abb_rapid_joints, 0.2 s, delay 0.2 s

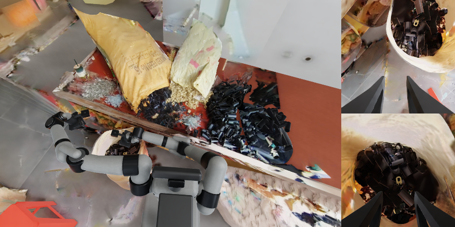R joints -31 -30 -70 -72 22 65 -10, 299 370 38, 5 58 -81, 100 -8 0, 39. L joints -58 87 -55 -57 27 -19 -85, 331 589 176, 15 -31 -94, -90 -43 0, 27. Camera -163 20 1174, 53 3 -85, 7 -100 1
T_ROB_R: MoveAbsJ [-30.8,-29.5,-70.2,-72.4,22.0,64.7,-9.5], vmax, fine, tool0;
T_ROB_R: g_MoveTo 38.8;
T_ROB_L: MoveAbsJ [-57.7,86.8,-54.8,-57.0,27.2,-19.5,-84.5], vmax, fine, tool0;
T_ROB_L: g_MoveTo 26.8;

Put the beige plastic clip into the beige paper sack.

Stop;
